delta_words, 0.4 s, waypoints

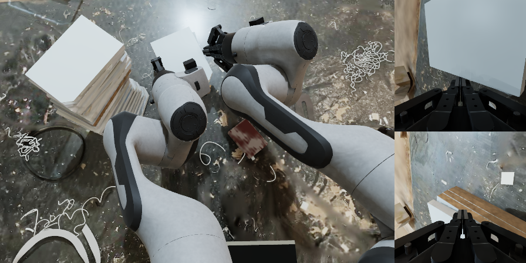R 33 734 403, -52 77 36, 35 58 -73, 1. L -103 735 334, -27 73 62, 31 68 -66, 1. Camera 831, 0 97 22, 100 0 0

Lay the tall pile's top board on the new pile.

R right 6 down 2 away 5 tipleft 1 close 1 L left 7 down 3 near 4 tipright 1 close 1
